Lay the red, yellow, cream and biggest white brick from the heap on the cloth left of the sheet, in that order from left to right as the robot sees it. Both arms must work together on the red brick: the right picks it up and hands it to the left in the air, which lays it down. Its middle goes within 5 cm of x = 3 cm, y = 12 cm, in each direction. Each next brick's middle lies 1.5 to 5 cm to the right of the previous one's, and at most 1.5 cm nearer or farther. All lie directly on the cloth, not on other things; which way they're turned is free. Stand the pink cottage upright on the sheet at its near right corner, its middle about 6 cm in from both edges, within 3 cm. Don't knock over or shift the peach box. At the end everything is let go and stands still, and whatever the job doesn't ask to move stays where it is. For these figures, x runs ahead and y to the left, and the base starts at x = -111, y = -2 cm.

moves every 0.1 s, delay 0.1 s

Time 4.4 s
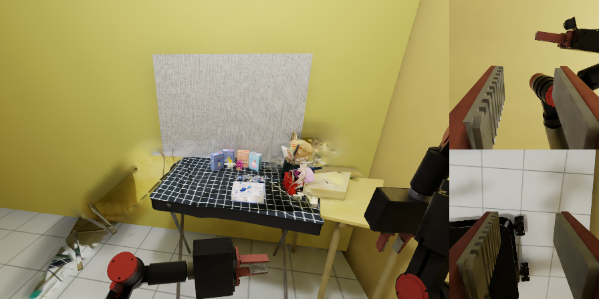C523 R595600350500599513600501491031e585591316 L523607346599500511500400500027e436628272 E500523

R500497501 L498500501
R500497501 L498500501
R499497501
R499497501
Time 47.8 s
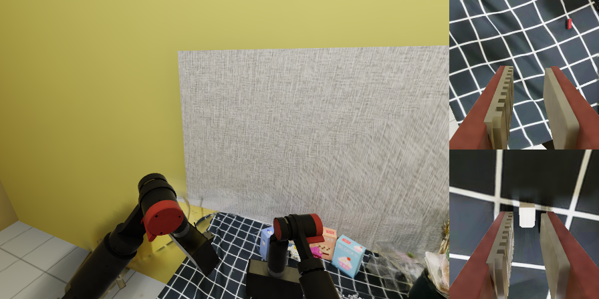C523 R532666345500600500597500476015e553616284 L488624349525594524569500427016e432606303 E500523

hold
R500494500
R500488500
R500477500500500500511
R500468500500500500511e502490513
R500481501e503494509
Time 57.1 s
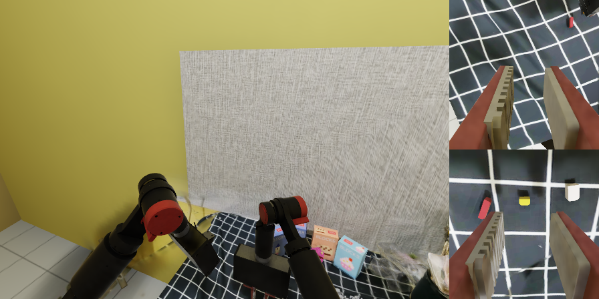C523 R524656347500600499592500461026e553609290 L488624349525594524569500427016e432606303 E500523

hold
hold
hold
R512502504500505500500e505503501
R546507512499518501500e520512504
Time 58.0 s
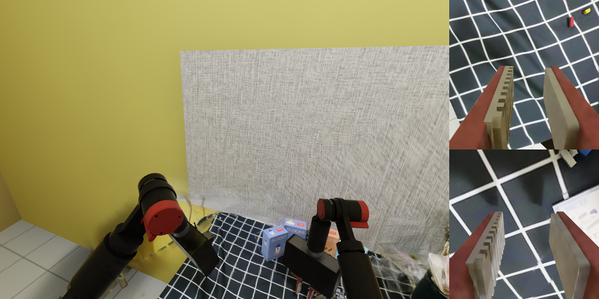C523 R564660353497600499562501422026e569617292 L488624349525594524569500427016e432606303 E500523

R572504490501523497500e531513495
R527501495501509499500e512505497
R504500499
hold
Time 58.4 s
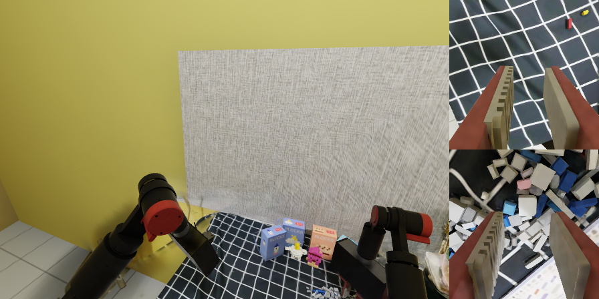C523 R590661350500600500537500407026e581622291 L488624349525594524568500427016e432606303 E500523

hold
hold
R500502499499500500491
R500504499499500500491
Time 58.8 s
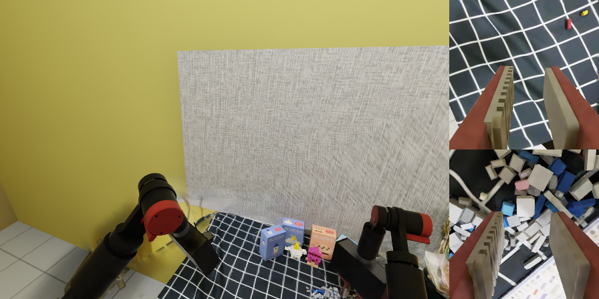C523 R590661350500600500537500407026e581622291 L488624349525594524569500427016e432606303 E500523

R500504500
R500502500
R500502500
R500503500
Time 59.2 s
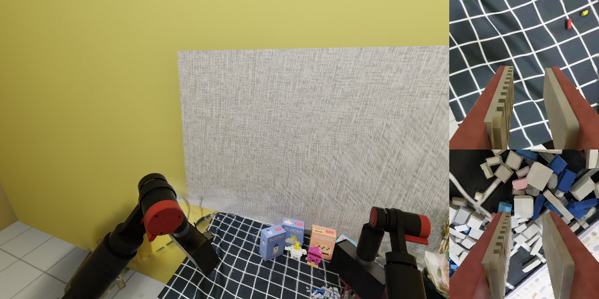C523 R590662350500600499537499407018e581623291 L488624349525594524569500427016e432606303 E500523

R500504500
R500503500
R500502500
R500503500
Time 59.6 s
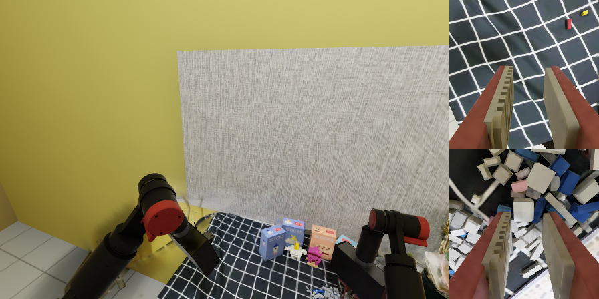C523 R590664350501600499537499407017e581623290 L488624349525594524569500427016e432606303 E500523

R499504500
R500503500
R500502500
R500502500
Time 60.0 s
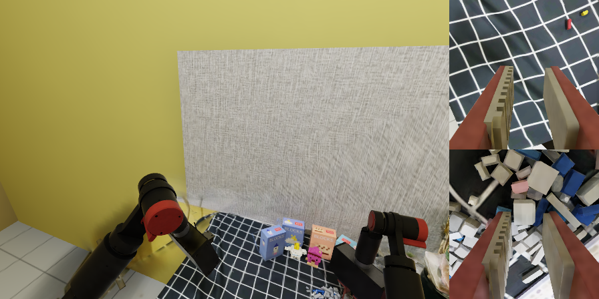C523 R589665350501600499537499407017e581624290 L488624349525594524569500427016e432606303 E500523

R500503500
R500503500
R500503500
R500500500
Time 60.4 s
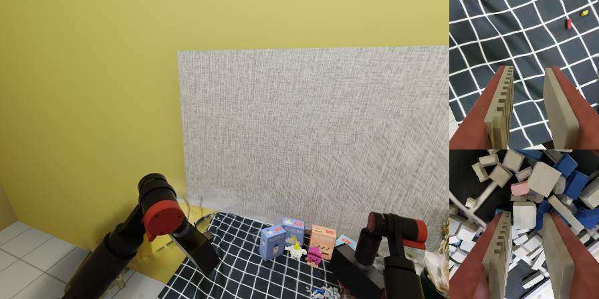C523 R590666350501600499537499407017e581624290 L488624349525594524569500427016e432606303 E500523

R500500500
hold
R500500500
R500498499
R500498499
hold
R500499500
hold
R500499500500500500483
R500499500500500500483
R500499500500500500493
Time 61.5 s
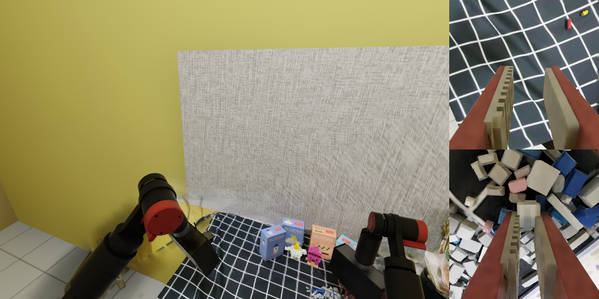C523 R589666350500600499537499407008e581624290 L488624349525594524569500427016e432606303 E500523

R500500500500500500492
R500500500500500500492
R500495500
R500491500
R500478500
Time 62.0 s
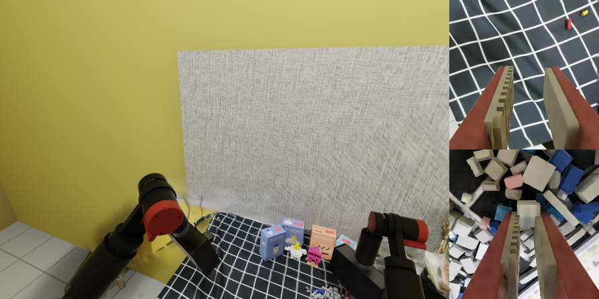C523 R589665349500600499537499407008e581623290 L488624349525594524569500427016e432606303 E500523

R500465500
R501478501
R500495501
hold
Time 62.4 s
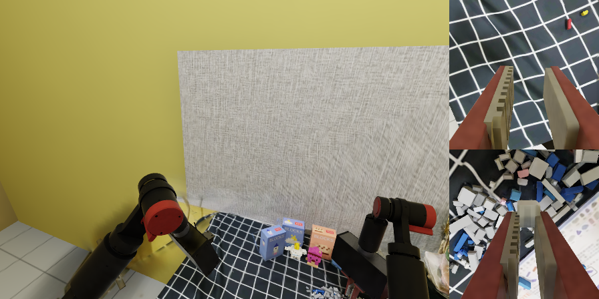C523 R589655350499600500537500407008e580620294 L488624349525594524569500427016e432606303 E500523

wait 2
R486502500500493500492e494500498
R449507499500476500492e477501493
R410511493500459500492e460500486
R393511484500452500492e453498482
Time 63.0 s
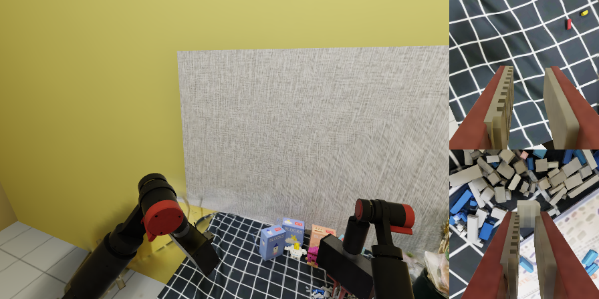C523 R574657349501600499560499420008e574620292 L488624349525594524569500427016e432606303 E500523

R401507479500457500492e458496481
R435502483500472501492e473496487
R475500492500490501492e490499494
R496500499
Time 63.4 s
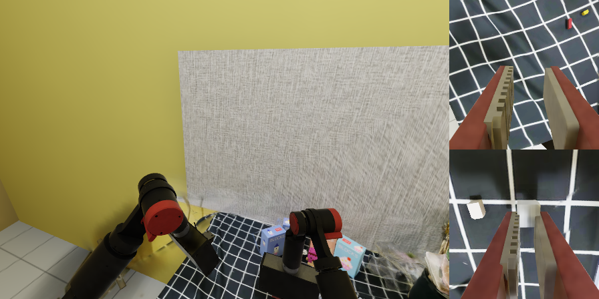C523 R540660342500600499592500461008e560619286 L488624349525594524569500427016e431606303 E500523

hold
hold
hold
R500504500
R500508500501500500492
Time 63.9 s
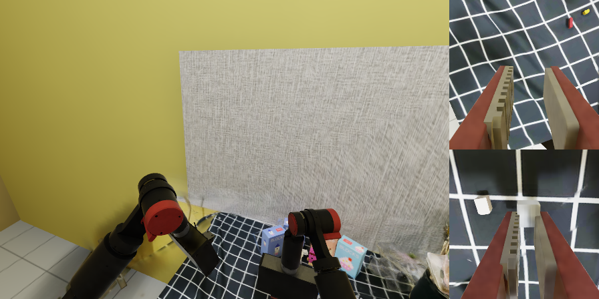C523 R539660342500600500592500462008e559619285 L488624349525594524569500427016e432606303 E500523

R500509500
R500508500
R500507500
R500507500
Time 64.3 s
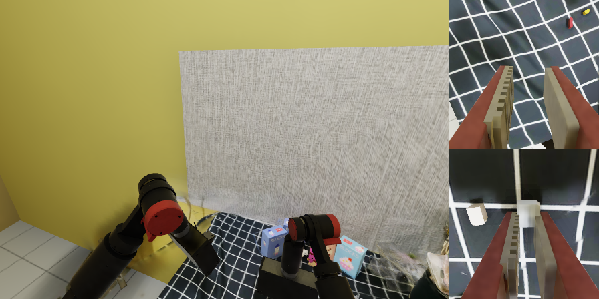C523 R540664342500600500592500461008e560621284 L488624349525594524569500427016e432606303 E500523

R500505500
R500503500
R500501500500500500514
R500500499500500500511
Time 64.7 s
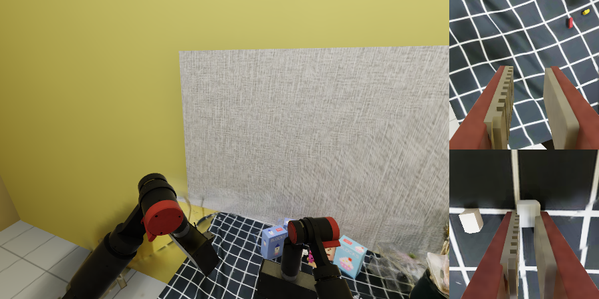C523 R540666342500600500592500461010e560621283 L488624349525594524569500427016e432606303 E500523

R500500500500500500505
hold
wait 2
R500494500
R500488500
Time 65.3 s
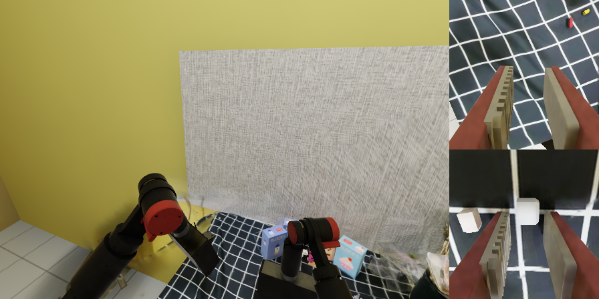C523 R540666342500600500592500461019e560621283 L488624349525594524569500427016e432606303 E500523

R500479500500500500540
R500471500500500500540
R500469500500499500534
R500470500500499500522
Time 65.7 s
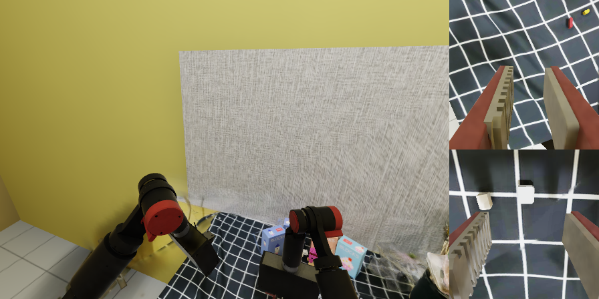C523 R540656342500600500592500461047e559618286 L488624349525594524569500427016e432606303 E500523

R500483501500500500510
R500496501
hold
hold
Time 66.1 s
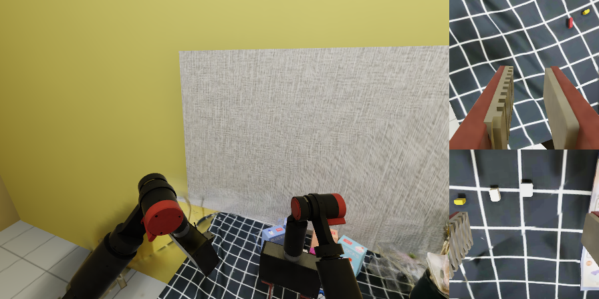C523 R540649342500600500592500462063e559616289 L488624349525594524569500427016e432606303 E500523

R507502510504501499500e503503500
R526507534513503495500e514510499
R548509557523504491500e525517499
R562504567528504488500e533521496
R565496564528502486500e535520495
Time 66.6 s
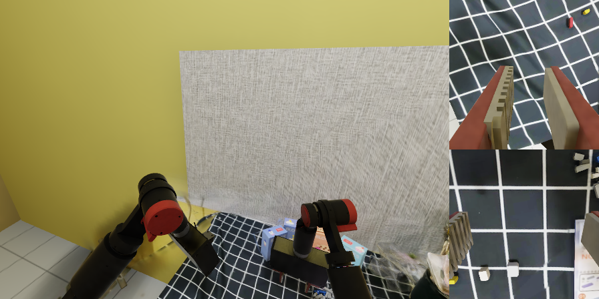C523 R554652360509596525591502458063e566620288 L488624349525594524569500427016e432606303 E500523

R555489551524500487500e530517494
R534490530515500491500e519510495
R513496510505500496500e507504498
R502500501
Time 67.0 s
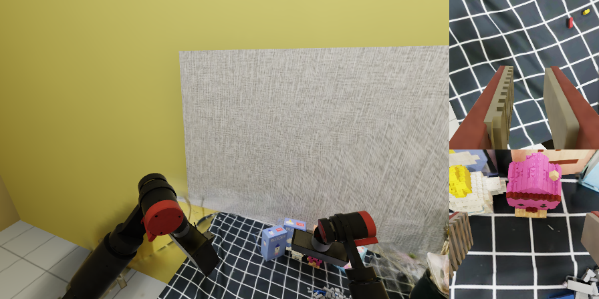C523 R574649379525582551590500457063e577626286 L488624349525594524569500427016e432606303 E500523

hold
hold
hold
R503503503500500501489
R505506506500501501489
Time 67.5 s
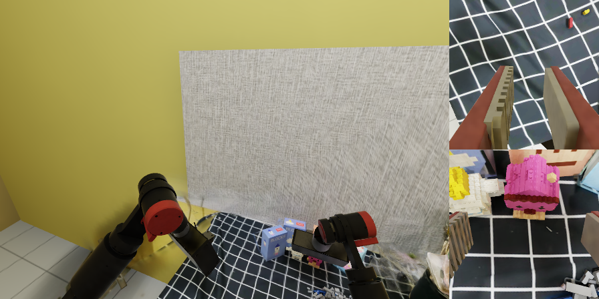C523 R574649379525582552590500457060e577626286 L488624349525594524569500427016e432606303 E500523

R505508507500501500495
R505508507
R504508506
R503509506
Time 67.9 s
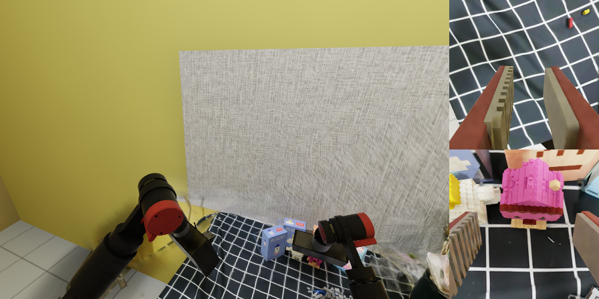C523 R576652382525582552590500457053e578626287 L488624349525594524569500427016e432606303 E500523

R503510506
R504509506
R503507505
R501506503
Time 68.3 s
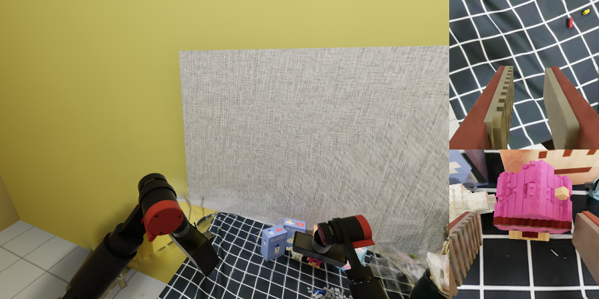C523 R577656384525582552590500457052e579627287 L488624349525594524569500427016e432606303 E500523

R501505503
R502504503
R501502502500501500460
R500501501500501500460
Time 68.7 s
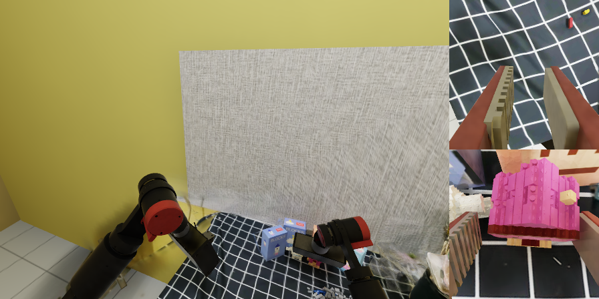C523 R578659385525582551590500457047e580627287 L488624349525594524569500427016e432606303 E500523

R500500500500500500460
R500500500500500500460
R500500500500500500460
R500500500500500500460
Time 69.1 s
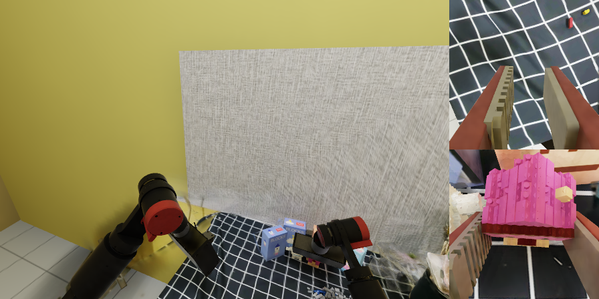C523 R578659385525582551590500456041e580627287 L488624349525594524569500427016e432606303 E500523

R500495498
R501492496
R501484492
R500477488
R499471482
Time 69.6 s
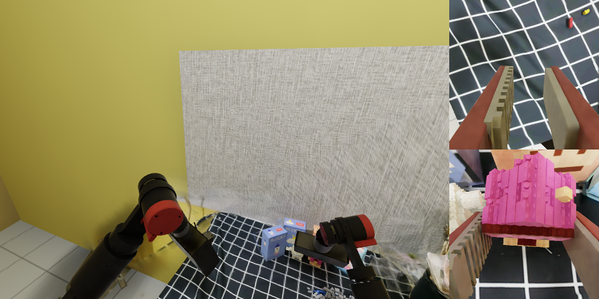C523 R578654383525582551590500456041e579627287 L488624349525594524569500427016e432606303 E500523

R498467476
R498466471
R499466468
R500481482
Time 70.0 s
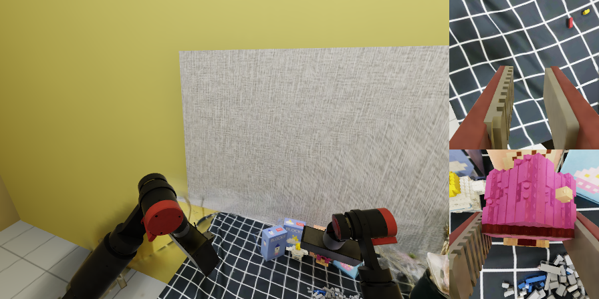C523 R578640371525583551590500456041e578626287 L488624349525594524569500427016e432606303 E500523

R500496497
hold
hold
R499503496e500503496
R499511487500498500490e501511485
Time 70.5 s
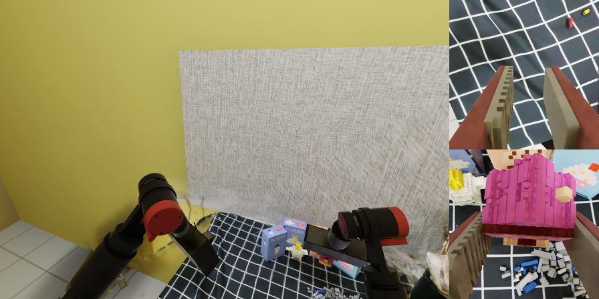C523 R577636369525582551590501456041e578627286 L488624349525594524569500427016e432606303 E500523

R499520475500496500490e502520472
R498527462499494500490e503526459
R497529451499493500490e504528447
R497527442500492500490e505526437
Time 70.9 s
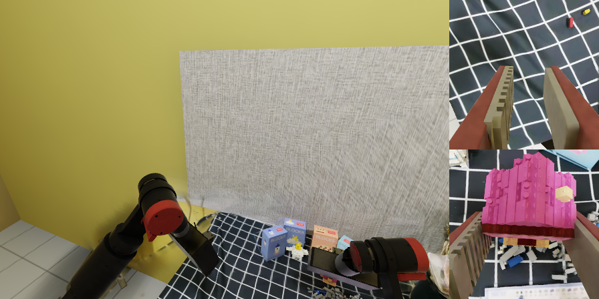C523 R577645356522582553593500462041e579635272 L488624349525594524569500427016e432606303 E500523

R496523436499491500490e505522431
R496517433499492500490e504515430
R496509435500493500490e504508430
R496502440500493500490e504501436
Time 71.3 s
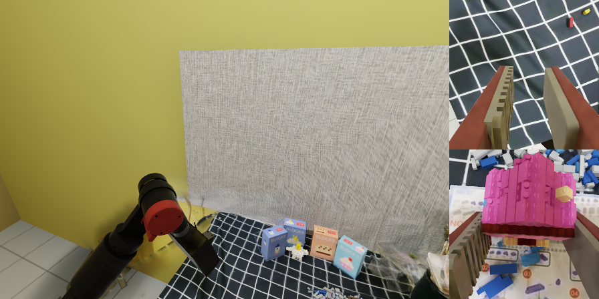C523 R575653328515582555597500474041e581643244 L488624349525594524569500427016e432606303 E500523

R497498449500494500490e504497446
R498496462500495500490e503495460
R499497478e501496477
R500499492e500498493
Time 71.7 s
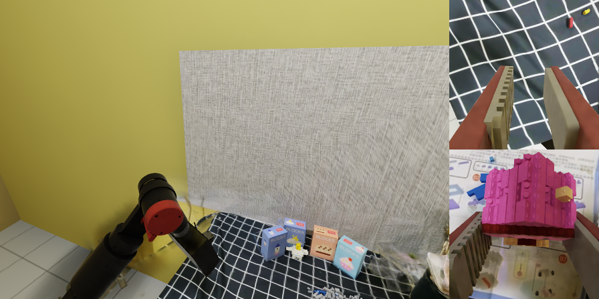C523 R574652309510582556598500482041e582642223 L488624349525594524569500427016e432606303 E500523

hold
hold
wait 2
R500502500
R500504500
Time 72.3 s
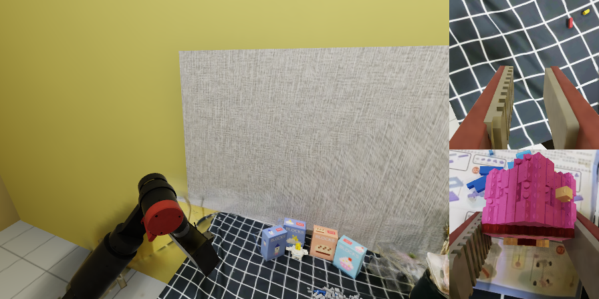C523 R574652308510582556598500482041e582642221 L488624349525594524569500427016e432606303 E500523

R500504500
R500504500
R500502500
R500502500
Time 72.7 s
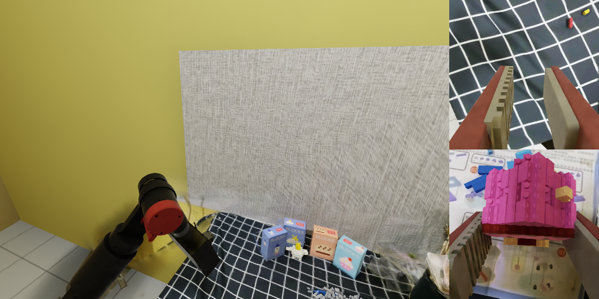C523 R574653308510582557598500483041e584642220 L488624349525594524569500427016e432606303 E500523

R500504500
R500504500
R500504500
R500502500
